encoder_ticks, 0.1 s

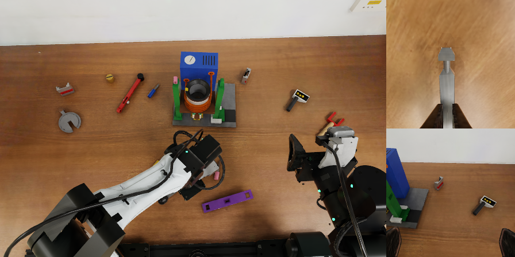R joints 0 26 35 -29 -1 0, 247 -241 264, 93 2 -36, 2 -100 0, 79. L joints -48 100 58 -49 -1 9, 195 45 38, 1 2 -100, -83 -56 -2, 11. Camera 70 30 787, 37 -2 -93, -3 -100 1
2045,2348,2449,1717,2038,2051,79,1507,3181,2703,1488,2031,2152,11

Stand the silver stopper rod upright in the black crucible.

2045,2348,2449,1717,2038,2051,78,1514,3141,2739,1551,1985,2144,0
